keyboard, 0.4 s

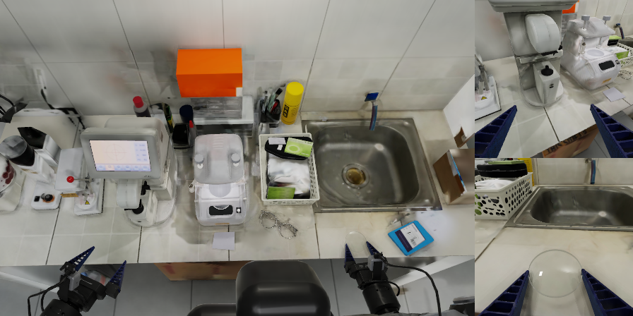R 416 1184 307, -12 28 95, 99 0 13, 72. L -357 987 223, 38 25 89, 92 -2 -38, 103. Camera 1196, 0 88 48, 100 -1 0

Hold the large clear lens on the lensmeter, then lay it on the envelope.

R> a2 r7 x5
